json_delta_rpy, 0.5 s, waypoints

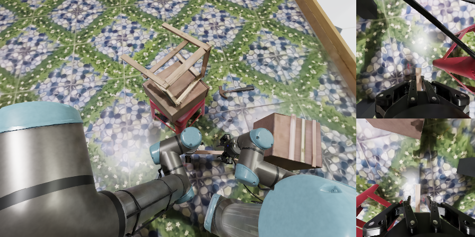R 309 -221 214, 0 26 -96, -100 0 0, 50. L 309 -59 188, 0 1 -100, 100 1 0, 16. Camera 165 -26 1056, 36 2 -93, 3 -100 -1

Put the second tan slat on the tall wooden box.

{"right": {"position": {"x": 2.3, "y": 8.4, "z": -30.5}, "rotation": {"roll": -0.1, "pitch": 0.0, "yaw": 0.1}, "grip": 0.58}, "left": {"position": {"x": 0.0, "y": -0.1, "z": 0.0}, "rotation": {"roll": 0.0, "pitch": 0.0, "yaw": -0.1}, "grip": 0.00}}
